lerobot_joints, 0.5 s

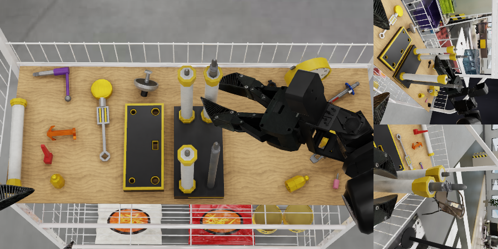R joints -35 -21 35 -71 -21 18 40, 628 -7 135, 46 81 -37, 87 -49 1, 27. L joints 29 44 15 -127 34 23 -38, 421 210 186, 60 -72 -34, -77 -64 0, 94. Camera 238 30 1025, 35 0 -94, 1 -100 0
{"right_j1.pos": -34.9, "right_j2.pos": -20.9, "right_j3.pos": 35.3, "right_j4.pos": -71.0, "right_j5.pos": -20.8, "right_j6.pos": 18.3, "right_j7.pos": 39.8, "right_grip.pos": 28, "left_j1.pos": 28.8, "left_j2.pos": 44.1, "left_j3.pos": 14.9, "left_j4.pos": -126.5, "left_j5.pos": 33.7, "left_j6.pos": 23.4, "left_j7.pos": -37.6, "left_grip.pos": 100}

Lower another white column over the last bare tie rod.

{"right_j1.pos": -32.4, "right_j2.pos": -25.0, "right_j3.pos": 33.7, "right_j4.pos": -77.3, "right_j5.pos": -22.6, "right_j6.pos": 20.8, "right_j7.pos": 40.1, "right_grip.pos": 28, "left_j1.pos": 28.8, "left_j2.pos": 44.1, "left_j3.pos": 14.9, "left_j4.pos": -126.5, "left_j5.pos": 33.7, "left_j6.pos": 23.4, "left_j7.pos": -37.6, "left_grip.pos": 100}
